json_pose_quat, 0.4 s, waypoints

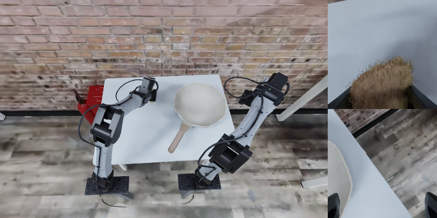R 289 -477 261, 40 -28 -87, -57 -82 0, 87. L 507 13 71, 66 -13 -74, -20 -98 0, 49. Camera -127 -39 950, 51 -3 -86, -4 -100 1
{"right": {"position": [0.289, -0.477, 0.261], "rotation": [0.074, 0.924, -0.288, 0.240], "gripper": 0.087}, "left": {"position": [0.507, 0.013, 0.071], "rotation": [0.035, 0.928, -0.097, 0.359], "gripper": 0.049}}

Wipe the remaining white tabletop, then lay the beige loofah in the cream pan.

{"right": {"rotation": [0.074, 0.924, -0.288, 0.241], "gripper": 0.088}, "left": {"position": [0.632, 0.011, 0.058], "rotation": [0.065, 0.912, -0.166, 0.369], "gripper": 0.035}}
